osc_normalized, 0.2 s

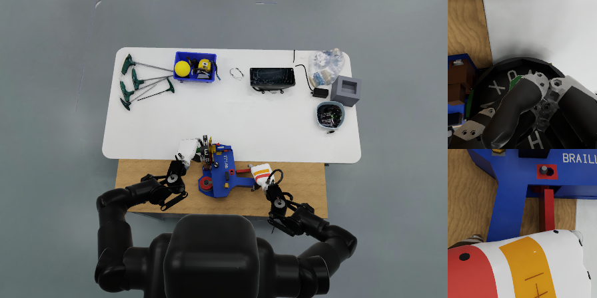R 346 -139 25, -1 51 -86, 99 15 7, 92, tips -41 99 188, -34 205 195, -46 125 145, -65 132 133, -87 137 128. L 451 78 70, 22 -62 -76, 98 14 17, 29, tips 36 106 196, 39 170 208, 41 119 149, 61 124 139, 84 127 136. Camera 79 -25 1306, 29 1 -96, 4 -100 0

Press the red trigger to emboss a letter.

[0.000, 0.000, 0.000, 0.000, 0.000, 0.000, -0.99, 0.000, 0.000, 0.000, 0.000, 0.000, 0.000, 0.000, 0.000, 0.000, 0.000, 0.000, 0.000, 0.000, 0.000, 0.000, 0.002, 0.001, 0.000, -0.025, 0.183, -0.001, 1.00, 0.000, 0.000, 0.000, 0.000, 0.000, 0.000, 0.000, 0.000, 0.000, 0.000, 0.000, 0.000, 0.000, 0.000, 0.000]
